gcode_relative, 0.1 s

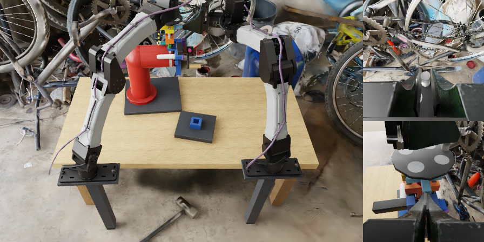R 464 -34 769, 17 99 1, 99 -17 0, 0. L 514 40 832, 98 9 -17, 9 -100 -1, 14. Camera -578 26 1402, 66 -3 -75, -4 -100 0

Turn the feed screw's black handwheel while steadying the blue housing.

T1 G91 G1 X-0.7 Y2.5 Z-0.3 A0.0 B-0.1 C0.8 S0.0
T2 G91 G1 X-0.6 Y-3.6 Z-1.1 A-0.2 B0.1 C-0.7 S0.0
